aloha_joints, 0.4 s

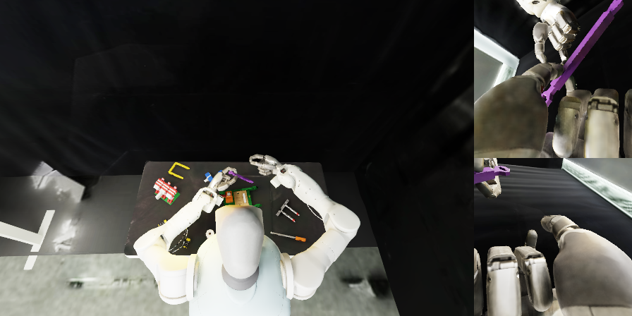R joints 82 -49 -1 82 -4 13 0, 546 -75 332, -5 98 17, -78 -14 60, 17, tips -35 -83 200, -30 -103 198, -18 -76 102, 2 -77 94, 20 -85 82. L joints 42 -39 30 92 -55 -19 11, 505 1 265, 15 -99 7, 98 14 -15, 10, tips -41 90 191, -41 108 192, -20 77 100, 0 79 94, 18 86 83. Camera -91 25 1366, 54 -2 -84, -2 -100 1
[0.740, -0.676, 0.526, 1.613, -0.953, -0.325, 0.184, 0.11, -0.041, 0.090, 0.191, -0.041, 0.108, 0.192, -0.020, 0.077, 0.100, 0.000, 0.079, 0.094, 0.018, 0.086, 0.083, 1.439, -0.862, -0.012, 1.426, -0.063, 0.234, -0.005, 0.18, -0.035, -0.083, 0.200, -0.030, -0.103, 0.198, -0.018, -0.076, 0.102, 0.002, -0.077, 0.094, 0.020, -0.085, 0.082]

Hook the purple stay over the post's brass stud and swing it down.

[0.740, -0.676, 0.526, 1.613, -0.953, -0.325, 0.185, 0.00, -0.041, 0.090, 0.191, -0.041, 0.108, 0.192, -0.021, 0.077, 0.100, 0.000, 0.079, 0.094, 0.018, 0.086, 0.083, 1.524, -0.805, -0.120, 1.378, -0.596, 0.190, 0.144, 0.20, -0.035, -0.083, 0.199, -0.030, -0.103, 0.198, -0.018, -0.076, 0.102, 0.002, -0.078, 0.094, 0.020, -0.085, 0.082]
